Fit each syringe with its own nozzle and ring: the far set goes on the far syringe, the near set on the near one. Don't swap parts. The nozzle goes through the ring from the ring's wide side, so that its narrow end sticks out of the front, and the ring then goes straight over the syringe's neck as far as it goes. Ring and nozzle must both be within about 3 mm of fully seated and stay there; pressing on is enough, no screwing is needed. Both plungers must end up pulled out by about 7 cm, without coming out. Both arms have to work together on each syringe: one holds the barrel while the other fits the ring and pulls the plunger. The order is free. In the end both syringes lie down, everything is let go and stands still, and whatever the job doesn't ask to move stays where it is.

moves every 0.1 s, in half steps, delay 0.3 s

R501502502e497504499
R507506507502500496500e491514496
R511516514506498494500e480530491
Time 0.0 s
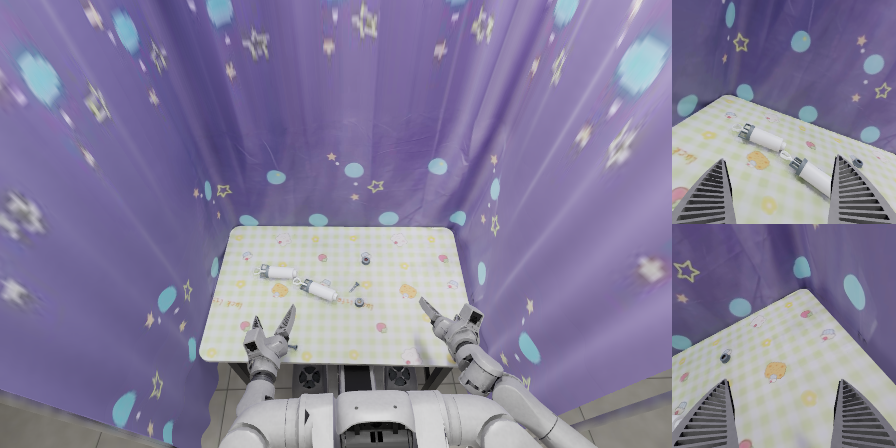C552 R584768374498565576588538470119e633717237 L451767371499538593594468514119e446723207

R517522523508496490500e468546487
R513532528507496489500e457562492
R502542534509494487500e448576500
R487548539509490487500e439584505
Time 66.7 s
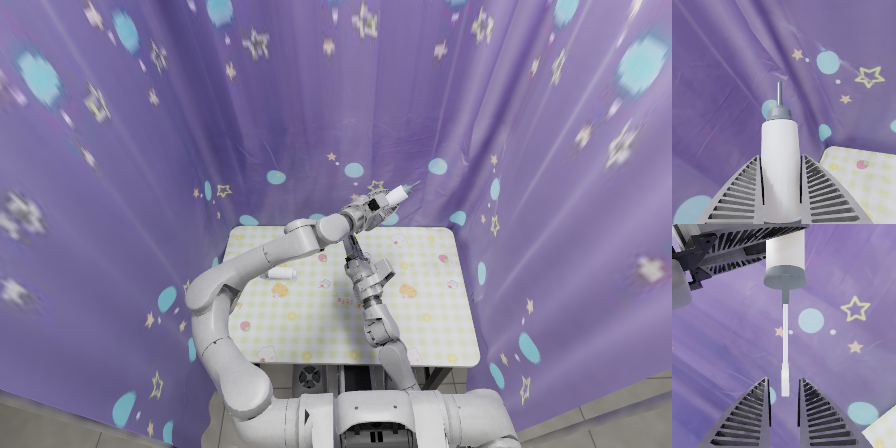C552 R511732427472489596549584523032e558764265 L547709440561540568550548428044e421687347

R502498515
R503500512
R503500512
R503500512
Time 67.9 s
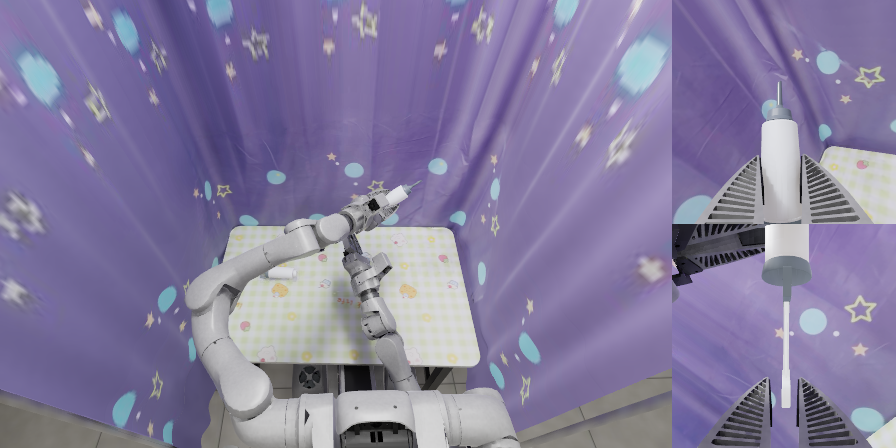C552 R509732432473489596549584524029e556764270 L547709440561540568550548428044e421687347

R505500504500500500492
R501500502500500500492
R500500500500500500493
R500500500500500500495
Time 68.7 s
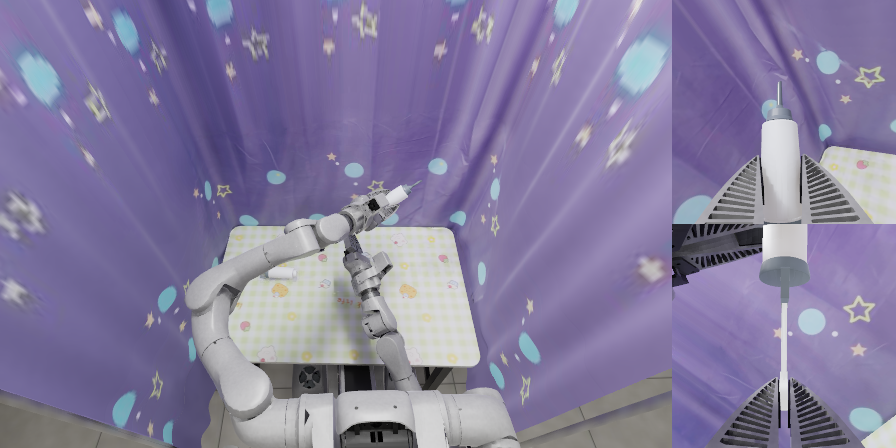C552 R510732433473490596549584523010e556764271 L547709440561540568550548428044e421687347

R494502499
R494502499
R494504499
R492504498
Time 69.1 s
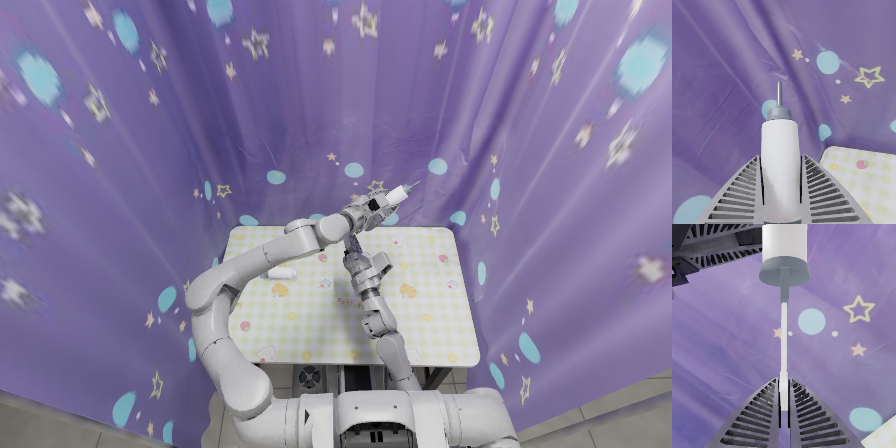C552 R510732433473490596549584523010e556764271 L547709440561540568550548428044e421687347

R491504496
R491504496
R492502498
R493502497500500500540
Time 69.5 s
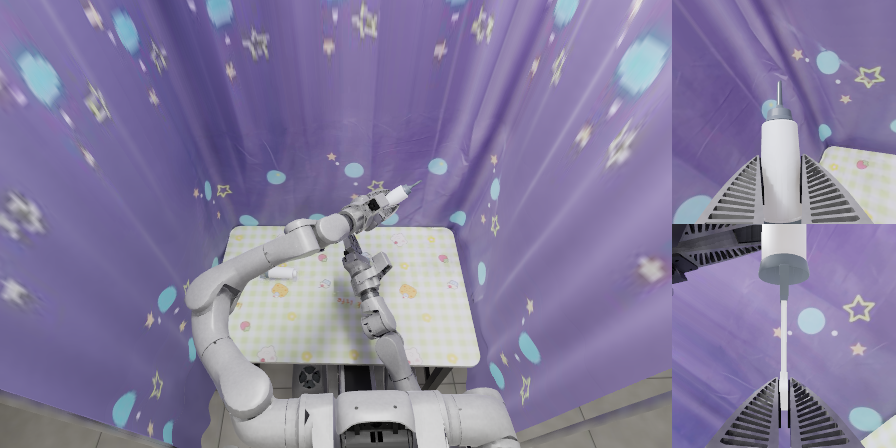C552 R509732433473490596549584523010e556764271 L547709440561540568550548428044e421687347

R493502497500500500540
R496500498500500500528
R496498498501500502508
hold
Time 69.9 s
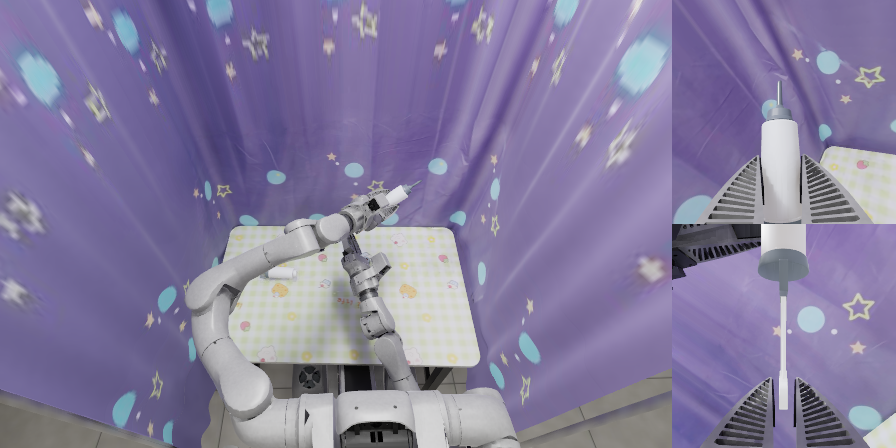C552 R509733433473490596549584523033e556764271 L547709440561540568550548428044e421687347

hold
hold
hold
hold
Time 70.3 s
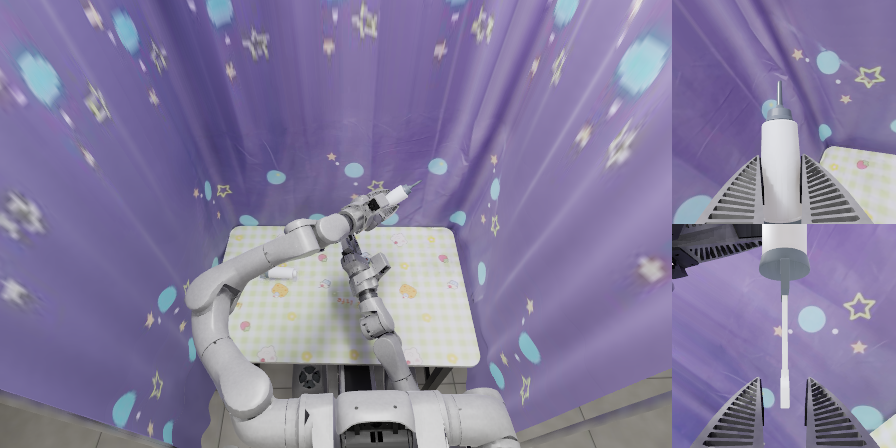C552 R508733433473489596549584523050e556764270 L547709440561540568550548428044e421687347

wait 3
R507504477e510500478
R519510436e525496435
R523510424e530494424
R514512454e519494455
R503506486
hold
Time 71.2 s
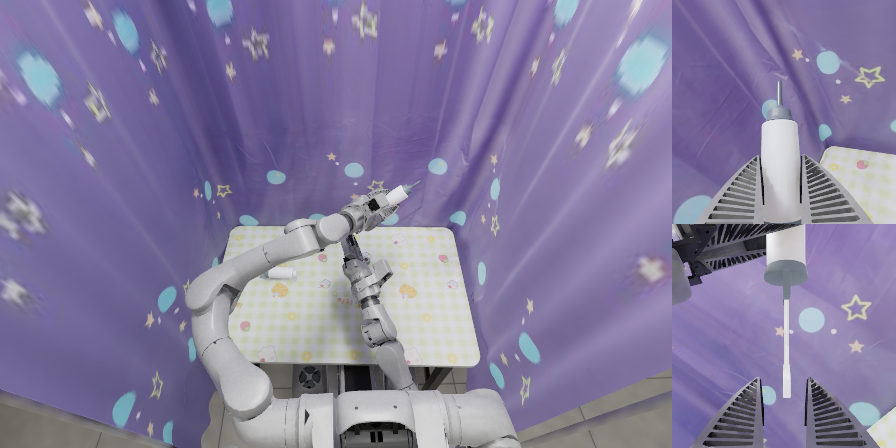C552 R510733425473489596549584524050e558763265 L547709440561540568550548428044e421687347

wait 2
R494502501500498496500e506502506
R473518505499492487500e513508518
R448540511497484473500e520512535
R435568520496478460500e527516551
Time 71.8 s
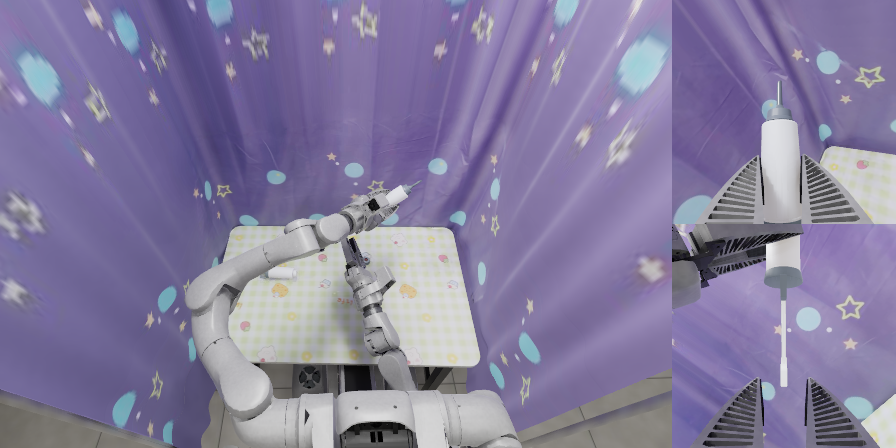C552 R511734422473490596549584523050e560763260 L547709440561540568550548428044e421687347

R438596529497476450500e537518567
R453620534494476442500e544516578
R479636542493478436500e547512586
R517644550491482433500e548506592
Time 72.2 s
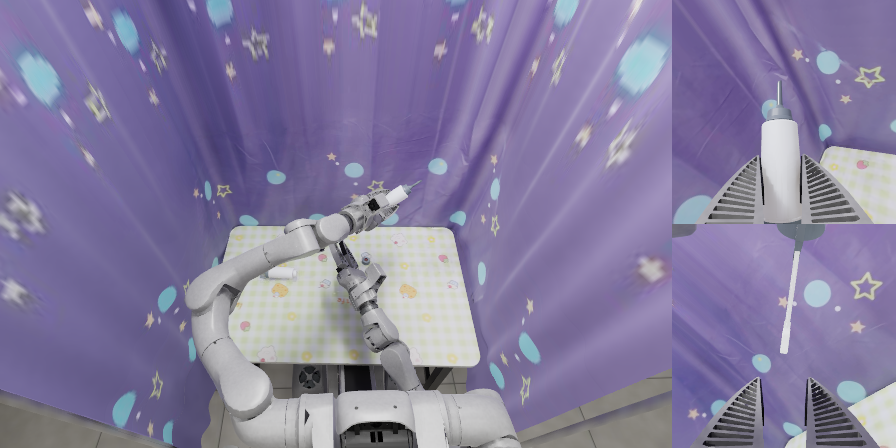C552 R500744423460498592562573529050e564765267 L547709440561540568550548428044e421687347

R556646559488488432500e551500596
R591636563486492433500e549494594
R623618565487498437500e546488589
R636594559487502445500e542484578
